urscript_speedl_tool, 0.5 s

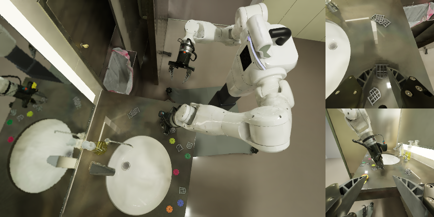R 82 929 464, -26 26 -93, -96 0 27, 58. L 5 1035 259, -39 91 16, 34 -2 94, 30. Camera 1071, 0 95 31, 100 0 0

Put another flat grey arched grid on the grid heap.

speedl(in_tool([0.000, 0.000, 0.000, 0.00, 0.00, 0.00]), a=5) # right
rq_move(82) # right
speedl(in_tool([0.111, -0.004, 0.042, -0.05, 0.00, 0.10]), a=5) # left
rq_move(183) # left
